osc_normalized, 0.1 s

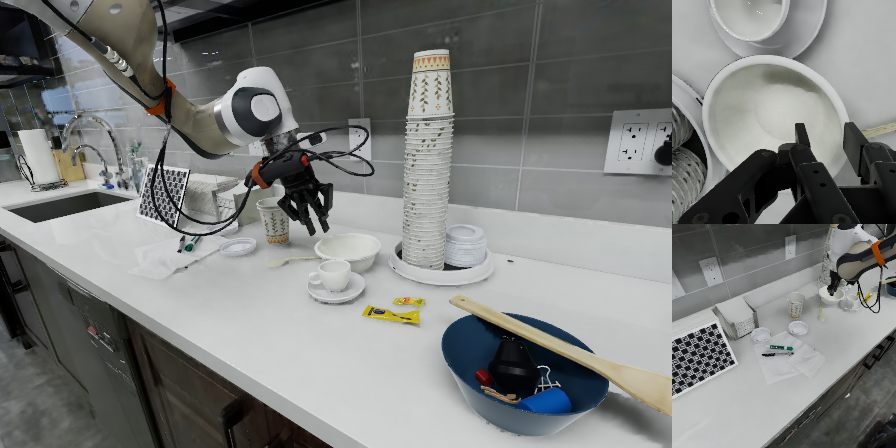R 700 -86 102, 14 -27 -95, -25 92 -30, 30. Camera 146 -567 361, 75 58 -33, 59 -80 -6

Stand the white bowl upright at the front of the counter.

[0.002, 0.018, 0.004, -0.011, 0.002, 0.027, 0.31]
